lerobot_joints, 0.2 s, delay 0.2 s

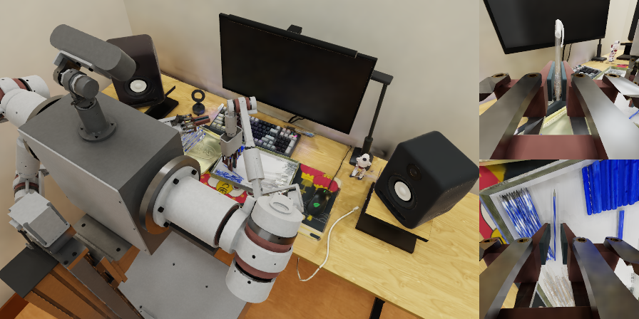R joints 141 -102 -128 -66 24 113 -38, 436 -13 30, 0 0 -100, 99 -15 0, 14. L joints -68 -75 123 -115 21 1 -15, 505 156 145, 81 -58 -4, -58 -81 -10, 8. Camera -233 -467 1081, 53 33 -78, 53 -85 0
{"right_j1.pos": 141.1, "right_j2.pos": -101.5, "right_j3.pos": -127.6, "right_j4.pos": -65.9, "right_j5.pos": 23.8, "right_j6.pos": 112.6, "right_j7.pos": -38.3, "right_grip.pos": 17, "left_j1.pos": -67.8, "left_j2.pos": -74.8, "left_j3.pos": 122.8, "left_j4.pos": -115.2, "left_j5.pos": 21.3, "left_j6.pos": 0.8, "left_j7.pos": -15.3, "left_grip.pos": 10}

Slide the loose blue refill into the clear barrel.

{"right_j1.pos": 140.8, "right_j2.pos": -100.7, "right_j3.pos": -129.5, "right_j4.pos": -65.2, "right_j5.pos": 25.3, "right_j6.pos": 110.6, "right_j7.pos": -37.1, "right_grip.pos": 18, "left_j1.pos": -67.8, "left_j2.pos": -74.8, "left_j3.pos": 122.8, "left_j4.pos": -115.2, "left_j5.pos": 21.3, "left_j6.pos": 0.8, "left_j7.pos": -15.4, "left_grip.pos": 0}
